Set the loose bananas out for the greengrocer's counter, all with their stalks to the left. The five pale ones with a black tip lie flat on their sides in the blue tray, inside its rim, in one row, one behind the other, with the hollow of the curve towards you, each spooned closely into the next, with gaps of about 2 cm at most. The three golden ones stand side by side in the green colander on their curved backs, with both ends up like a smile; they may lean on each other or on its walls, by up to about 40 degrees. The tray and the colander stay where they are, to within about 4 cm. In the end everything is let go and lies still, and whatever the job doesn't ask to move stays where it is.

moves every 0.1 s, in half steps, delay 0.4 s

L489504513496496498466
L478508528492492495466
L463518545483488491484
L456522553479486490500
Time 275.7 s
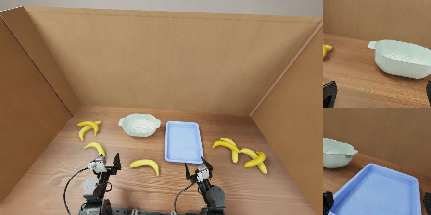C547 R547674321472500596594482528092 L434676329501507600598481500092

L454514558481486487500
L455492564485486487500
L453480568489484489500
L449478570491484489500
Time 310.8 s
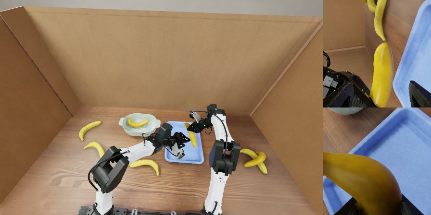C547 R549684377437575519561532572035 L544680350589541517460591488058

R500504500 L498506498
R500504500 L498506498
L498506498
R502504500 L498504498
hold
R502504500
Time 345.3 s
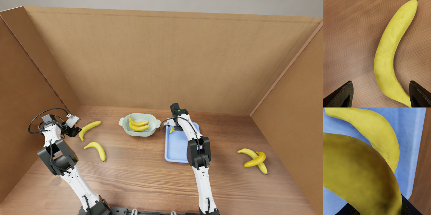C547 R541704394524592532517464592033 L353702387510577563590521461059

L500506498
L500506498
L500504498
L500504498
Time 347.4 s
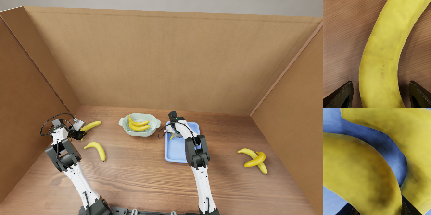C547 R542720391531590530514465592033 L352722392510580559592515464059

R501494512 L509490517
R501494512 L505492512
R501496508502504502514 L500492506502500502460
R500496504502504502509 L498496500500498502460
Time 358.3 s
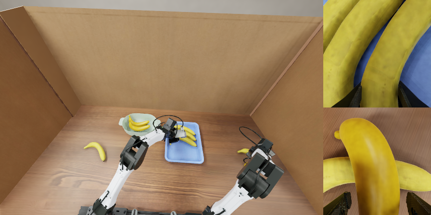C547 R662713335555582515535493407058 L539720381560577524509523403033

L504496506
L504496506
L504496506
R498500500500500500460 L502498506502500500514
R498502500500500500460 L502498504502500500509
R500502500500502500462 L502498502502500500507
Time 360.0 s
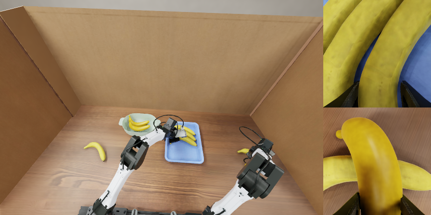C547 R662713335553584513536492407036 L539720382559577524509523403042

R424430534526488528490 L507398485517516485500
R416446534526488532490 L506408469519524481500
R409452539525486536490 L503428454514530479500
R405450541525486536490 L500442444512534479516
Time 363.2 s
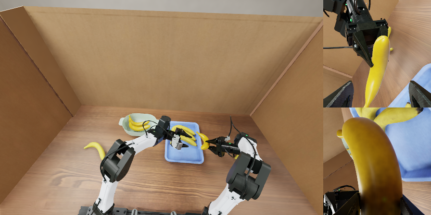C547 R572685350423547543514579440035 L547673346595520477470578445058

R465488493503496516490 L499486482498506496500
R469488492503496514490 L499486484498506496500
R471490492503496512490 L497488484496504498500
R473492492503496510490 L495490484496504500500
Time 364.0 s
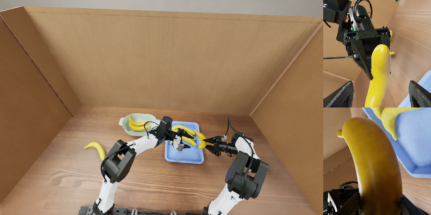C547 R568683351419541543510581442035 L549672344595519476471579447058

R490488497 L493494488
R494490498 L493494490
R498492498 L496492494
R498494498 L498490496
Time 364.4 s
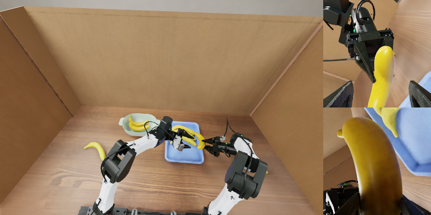C547 R566684350418538542508581442035 L549672344595518475470579446058

R500496498 L498494498
hold
hold
hold
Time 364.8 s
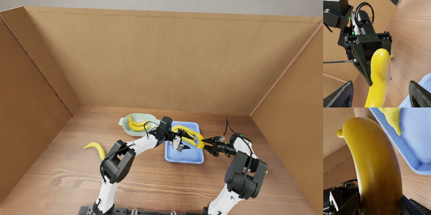C547 R565683350417537542507582443035 L549671343595518474470579446058

hold
hold
R500500500 L520506497
R500498500 L537508491498500500500
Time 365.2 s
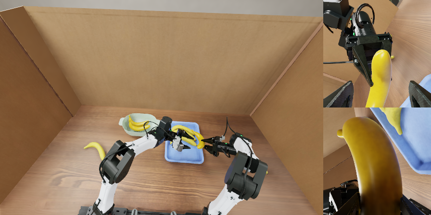C547 R565682350417537542507582443035 L549670343595518474470579446058

L553514488496500500500
L562524491492498501500
L558530504492494503500
L553534510490492505500
L543528517494492504500
L537522517496492504500
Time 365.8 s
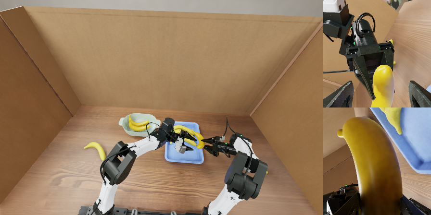C547 R565682350417537542507582443035 L554668338594515471471581448058

L528520520498494502500
L522520520498494502500
L518520521500494502460
L518520521500494502460
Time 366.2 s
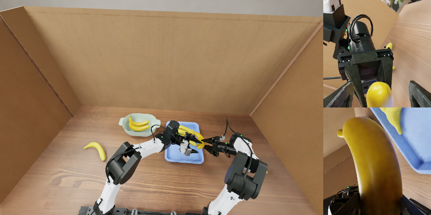C547 R565682350417537542507582443035 L560671336594515471471578445058

L515518519500494502464
L515520519498494504477
L513520517498494504479
L513520517500494504479
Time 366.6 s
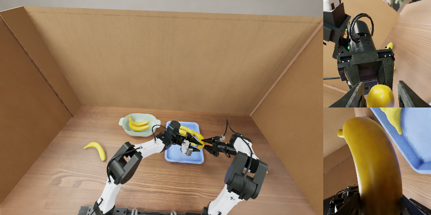C547 R565682350417537542507582443035 L560671337595515471471579445024

L511520517500494504479
R496498500504498500524 L511518517500494504490
R496498500504498500524 L509518517500492504490
R496498500504498500520 L509520515500492504490
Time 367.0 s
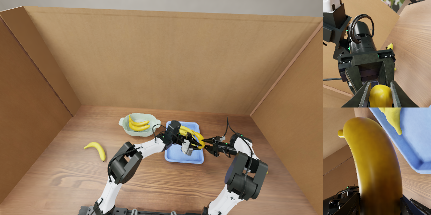C547 R566682350417537543507582442035 L561671336594514470471578445022

L502510506
hold
L500494496
R520490495500502500500 L485482493
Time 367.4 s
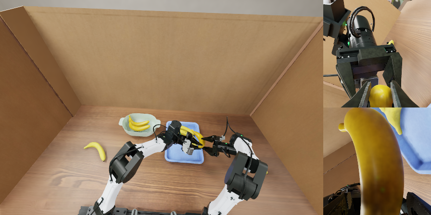C547 R565682350417537542508582444058 L562673339595516474471578444022

R539482489502502498500 L471470490500502500490
R561478487507500491500 L452448496498496502490
R586482492517498483500 L436420499500492502490
R570504495513496483500 L442418500504492500490
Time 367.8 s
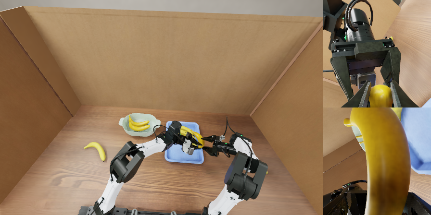C547 R564682349416536541507581442058 L562674339595517474471577443022

R568522497516492475500 L436420523504484502490
R568528497516488471500 L430438535499478508490
R560526498512490475500 L442456534498480506490
R564534497514488471500 L443446546502474506490
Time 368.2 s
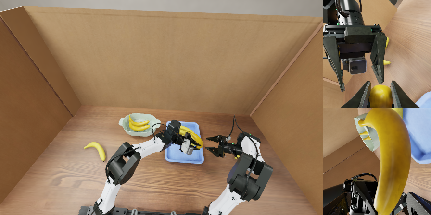C547 R573675346417536543507583445058 L558668338595520475469574441022

R566538497514486467500 L442444552501470510490
R578540496517484461500 L437440569501466514490
R582544494517482459500 L436428581507462512490
R584546494515480459500 L436432581509462511490
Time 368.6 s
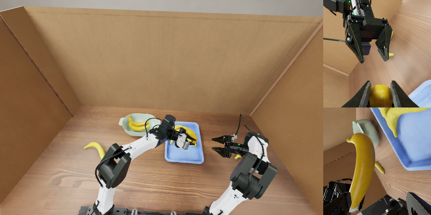C547 R579676345420542543520586453058 L550664342595526483469569434022

R584548492515478457500 L438442579507462514490
R586546492515478457500 L435454575503462516490
R588544491513478455500 L431462575503462518490
R590544491513478455500 L427476574499462520490
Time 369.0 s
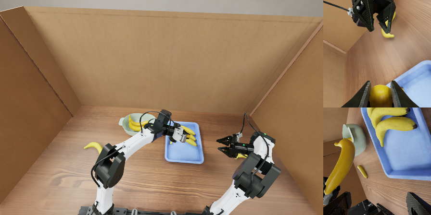C547 R590678345426552543539585465058 L542662352593538497473561426022

R592546491511478455500 L427486576499462520490
R592546491511478455500 L427498576498464522490
R594546491509478453500 L427514574494464525490
R594546491507476453500 L425524570492464525490
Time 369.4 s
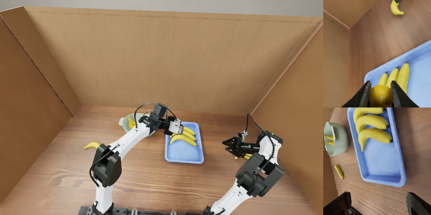C547 R600681344434563541560577479058 L533659362586549512479556420022

R594546491505476456500 L423526568492464525490
R596548491503478456500 L419524564492466525490
R595548489503478456500 L418524562492466525490
R593546487501478456500 L416528556492466525490
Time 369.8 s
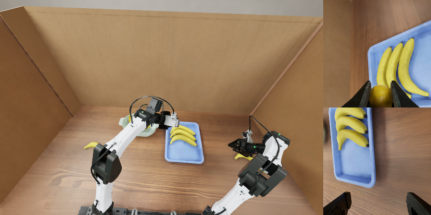C547 R612684344445573540578563493058 L523660371575562524485551415022

R595544487499478458500 L416530552492468525490
R595546487497478458500 L415534548490468525490
R595546487495478458500 L415536548490468527490
R593546485493480458500 L415540542490470527490
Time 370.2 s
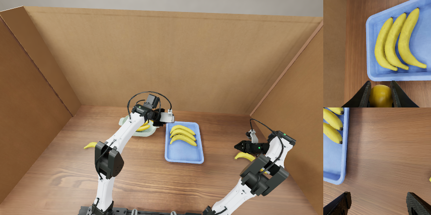C547 R623687344458582539590543506058 L512664378561574530491544410022

R593544485491480461500 L417542540490472527490
R593544483489480461500 L416544536490472525490
R595546483489482461500 L418546534490474525490
R593546481487482463500 L420552528488474525490
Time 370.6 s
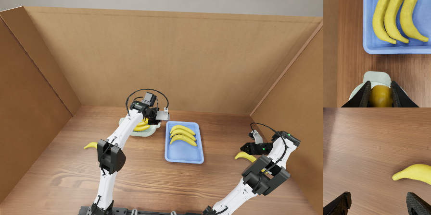C547 R635690344471588537595523519058 L501670384545584531497536407022

R591544481487484465500 L422554528488476525490
R589548481485484465500 L426562524486478523490
R585550482486486467500 L429568521486480523490
R579550482484488471500 L435564519486482521490
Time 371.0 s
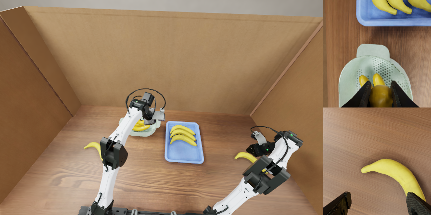C547 R645692343485593534595504530058 L491678387529591529502529404022

R563544481486494479500 L451544516491486515490
R551546484487498485500 L461536513495488508490
R543546487489500489500 L467530510494488506490
R539550487489502493500 L469536508492490507490
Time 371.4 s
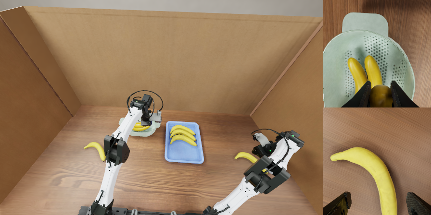C547 R655696343498595531591489539058 L482689389514597521505521402022

R535552487490502495500 L468542506490490507490
R531550488490504497500 L470536506492490505490
R531546488492504497500 L472524506494490504490
R529544488492504497500 L472520506496490502490
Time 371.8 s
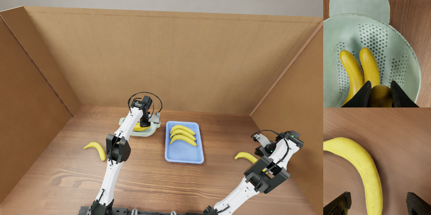C547 R659698343503596529589484543058 L479694390509598519507519402022

R529544488492504497500 L474522506494492502490
R527546486492504497500 L474522506494492502490
R525548486492506499500 L476524506494492502490
R519548485490506501500 L476518504496492502490
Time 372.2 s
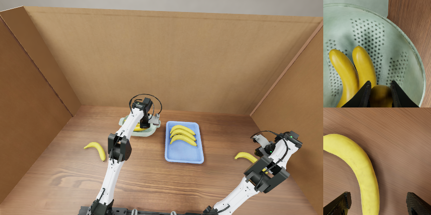C547 R661700344505596529588482544058 L478698390506598516507516402022

R515550481488506505500 L478508504498492502490
R515550481488506505500 L478506504498492500490
R515548483490506503500 L480506503498492500490
R517542483490506501500 L480506503498492500490
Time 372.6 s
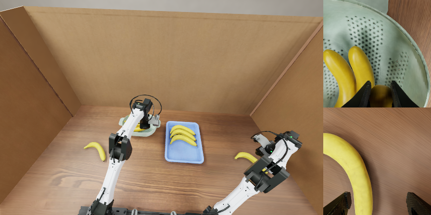C547 R662700345507595530587479545058 L477701390505599514508514401022

R515538483492506501500 L480506503498492500490
R513538483492506503500 L482506503498494500490
R509530485494504502500 L488506501
R503518490496504502500 L496506498
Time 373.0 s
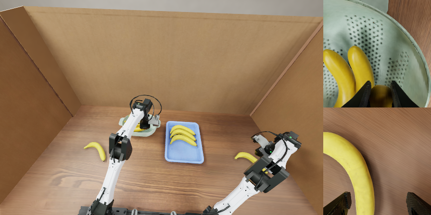C547 R663701344507596529587480545058 L477701390505599514508514401022

R500506498 L502506498
L502506496
L502506498
L502506496
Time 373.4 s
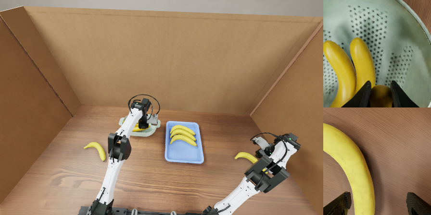C547 R664706342507597525588482544058 L475701391504599515511514402022

L502504498
hold
hold
hold
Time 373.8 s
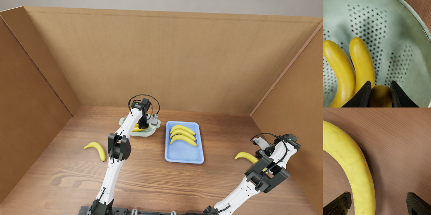C547 R664706342507597525588482544058 L474701390504599514511513402022

R496498498500494500500 L508514503504500498490
R494498496500490500500 L516526505506500496490
R489498491500478500500 L516528499506498496490
R485494485502468500500 L518506503512498493490
R481490481504462500500 L516486501512498493490
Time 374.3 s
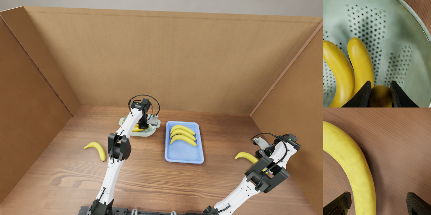C547 R664706342507597525589483543058 L475704391504599515511514402022

R480482479506458498500 L514486497506500494490
R487468485508464495500 L514486499
R494452494510470493500 L514486501
R498464506511480491500 L514486501
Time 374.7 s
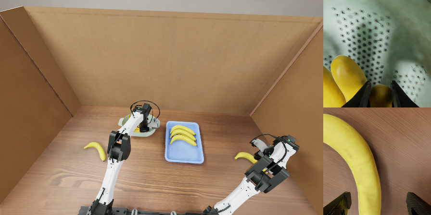C547 R661711340501597523584487553058 L475713392505598517513516402022

R501486516511488491500 L514486501
R501504520510492493500 L514484501
R497512520508494495500 L514486501
R497516520506494496500 L514486503
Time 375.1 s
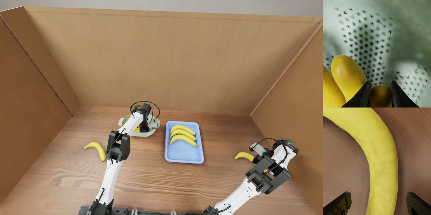C547 R659714337496597522576488564058 L475713392505598517513517402022

R493524519504494500500 L514486503
R491520519504494500500 L512488505
R489522519 L508494501
R485518515500494504500
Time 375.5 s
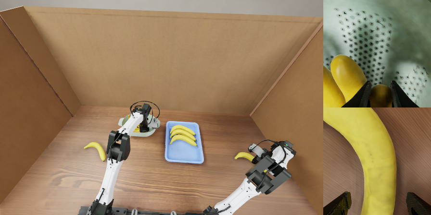C547 R661718339499597525575484564058 L475713392506598517513516402022

R485512513500496504500
R487506513502496504460 L498500502502500500514
R489502513502496502460 L498500502502500500511
R489502511502496502463 L498500502500500502508
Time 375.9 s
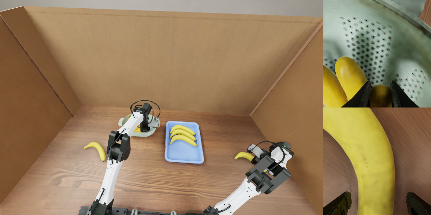C547 R662721340500597526575482564058 L477711392508598517513516402022

R489502511502496502470
R489500511502496502470
R491500509502496502470
R492484507 L498496498
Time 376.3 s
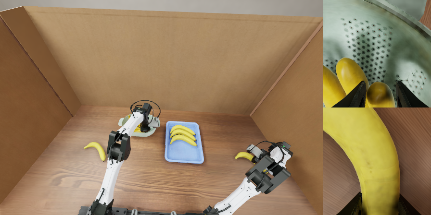C547 R661721340500597526574483565031 L477711393508598518513517402032

R494466504 L496490498
R482440507 L498476498
R475414512504496496490 L498462498
R461402519505492492490 L498456500
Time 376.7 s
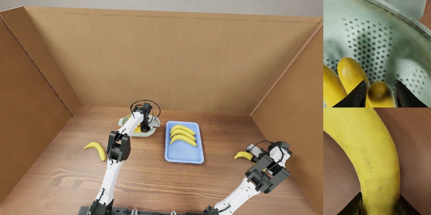C547 R660721341499597526574483565031 L477711393508598518513517402032

R450392524509492489490 L498456500502498500500
R463406517509496489490 L498472500
R457422515507496491490 L488474497500488498500
R447438510506498494490 L475472488494480496500
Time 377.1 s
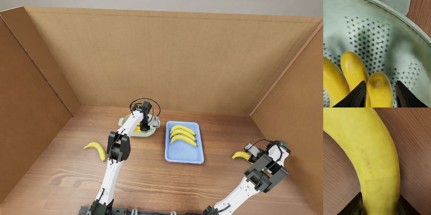C547 R654719341494597523572488568031 L477705392507598517513516402032

R437442513504496494490 L467460486494474494500
R435436519505496492490 L455450489495466490526
R439434521507496489490 L439450486495456488526
R441438518507496489490 L425444484495450486513
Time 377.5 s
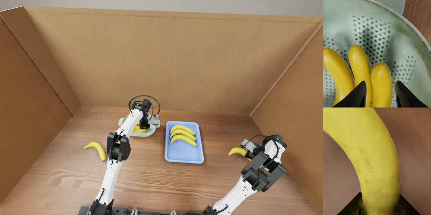C547 R644712344493597524569488571031 L476702390507599515516514402032

R441444516507498491490 L418438474493448486500
R439448517505498492490 L421444466491448485500
R439448515505498492490 L423454464491448485500
R439446517505498490490 L423462462489448485500
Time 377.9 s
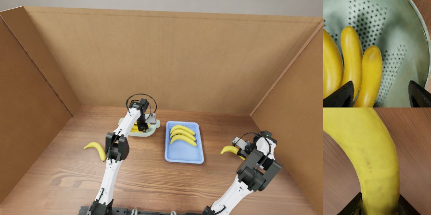C547 R630709347491597523565488575031 L470699388507599511533508406058

R439446517507498489490 L423464460489448485500
R441446516507498489490 L423466460489448485500
R441450514507500489490 L425466457489448485500
R443452514505500490490 L427468457489448485500
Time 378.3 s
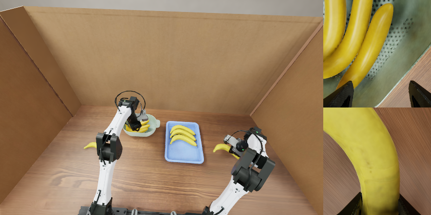C547 R617707350489597523561489579031 L457694384510599508556501417058

R441454514505500490490 L427470457489450485500
R441454516505500492490 L427472457489450487500
R441456516507500491490 L427472457489450487500
R441456516507500491490 L427474457489450487500
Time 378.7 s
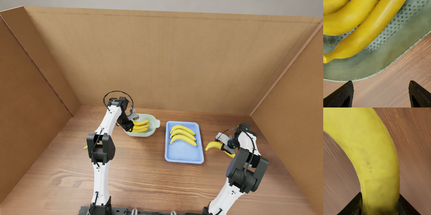C547 R604704354488597523556488582031 L445691379513599504575492435058

R441456516507500491490 L427476457489448485500
R441458518507500491490 L429478457491448485500
R441458518509500491490 L429480457491450487500
R441460518509500491490 L431480457489450487500
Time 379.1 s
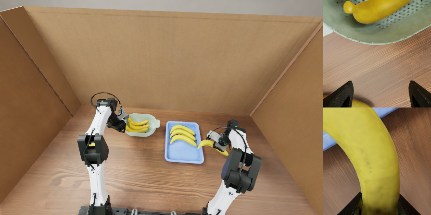C547 R590703356487597521552489584031 L433690374518598501589484456058

R441460516509500491490 L433482457489450487500
R441462518509500491490 L431486457489450487500
R441462520509500491490 L433490457489450487500
R441464520510500493490 L432494455489450487500
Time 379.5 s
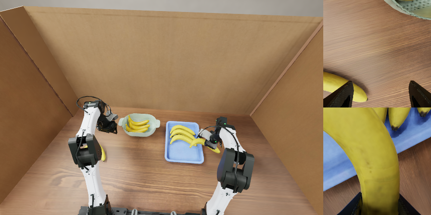C547 R577702359486597520548489587031 L421690369523597500596477482058

R444466524510500493490 L433500457489448487500
R446472528512502493490 L435508457487448485500
R446476534512502493490 L435516457487448485500
R454488533512502493490 L441532458485446483500
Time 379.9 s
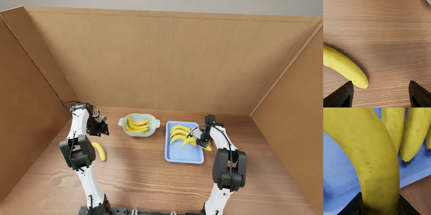C547 R563702361486597519543489590031 L409690364528596501596472508058

R464498533510502495490 L449546462483448483500
R486498529508504495490 L468542472487460485500
R498502522506506494490 L485548481489470487500
R504500524508506493490 L495550484489474487500
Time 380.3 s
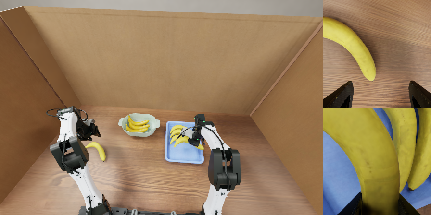C547 R551702363485597520539487591031 L397691358533594503589468534058

R502500522508504493490 L497550484489476489500
R505502516506504494490 L495546482489478489500
R507502512504504494490 L497540482491484491500
R511502509504504494490 L501536484493488490500
